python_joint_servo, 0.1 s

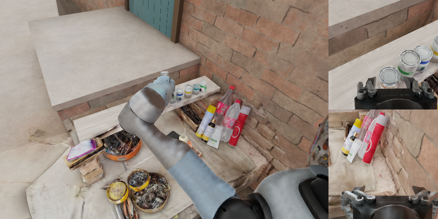R joints -110 78 72 136 17 -33 -39, 303 -334 232, 79 21 -58, 26 -97 0, 104. L joints 115 52 -64 -75 -134 25 -12, 739 314 350, 65 -6 -76, -11 -99 -1, 63. Camera -143 393 1099, 72 -7 -69, -8 -100 1
right.servo_j([-1.919, 1.354, 1.261, 2.369, 0.302, -0.583, -0.684])
right.gripper.move(0.104)
left.servo_j([2.015, 0.903, -1.125, -1.308, -2.344, 0.432, -0.211])
left.gripper.move(0.063)

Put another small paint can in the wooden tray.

left.servo_j([2.056, 0.924, -1.128, -1.265, -2.345, 0.423, -0.195])
left.gripper.move(0.064)
